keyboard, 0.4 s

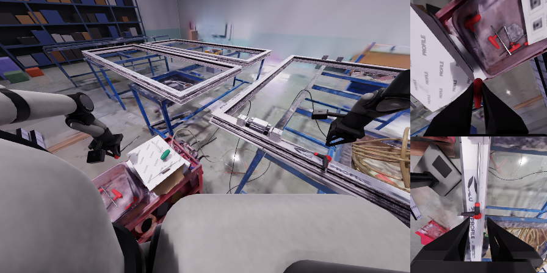R 494 343 303, 0 100 1, 64 0 77, 33. L -402 430 302, -3 100 -10, -97 -5 -24, 15. Base. Camera 664, 0 72 70, 100 0 0

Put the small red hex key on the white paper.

L> d52 f16 w49 k3 e5 l3 x15 B 0 0 -0.1
